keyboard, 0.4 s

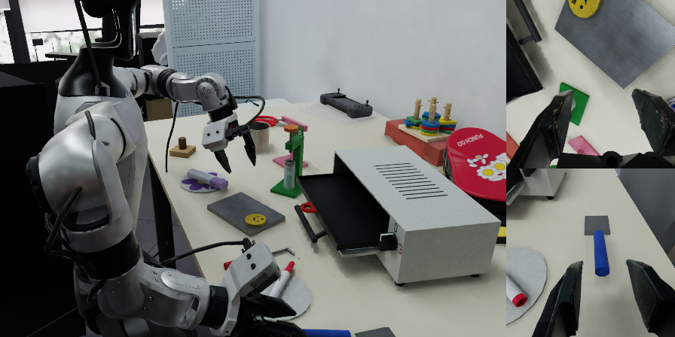R 53 440 469, 87 43 24, 27 -1 -96, 39. L -28 414 913, 32 94 -12, -91 34 23, 55. Camera 510, 0 42 91, 100 0 0

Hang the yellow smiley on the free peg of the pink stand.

L> d7 f11 s37 k10 q4 j10
